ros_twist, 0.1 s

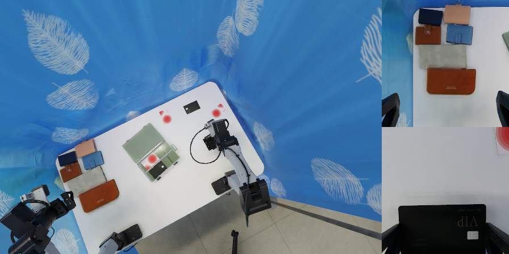R 239 -335 60, 34 3 -94, 6 -100 -1, 84. L 268 356 321, 48 0 -88, 1 -100 0, 98. Camera 106 -144 1192, 20 -9 -97, -46 -89 -1

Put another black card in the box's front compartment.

right_twist: {linear: {x: 0.011, y: 0.252, z: 0.115}, angular: {x: -0.07, y: 0.24, z: 0.16}}
right_gripper: {position: 0.081}
left_twist: {linear: {x: 0.000, y: 0.000, z: 0.000}, angular: {x: 0.00, y: 0.00, z: 0.00}}
left_gripper: {position: 0.098}
